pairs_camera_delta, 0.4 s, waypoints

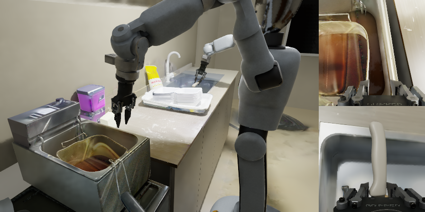R 317 -190 1781, -32 92 22, -88 -37 30, 31. L -137 64 773, -16 87 46, 61 -28 74, 38. Camera 685, 0 -93 -37

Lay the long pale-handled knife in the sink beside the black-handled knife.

R: position x=+8 y=+4 z=+18 rotation rx=-0.3 ry=+1.0 rz=-0.7 grip=-31 | L: position x=-8 y=+11 z=-13 rotation rx=-0.2 ry=-1.7 rz=-1.2 grip=-1
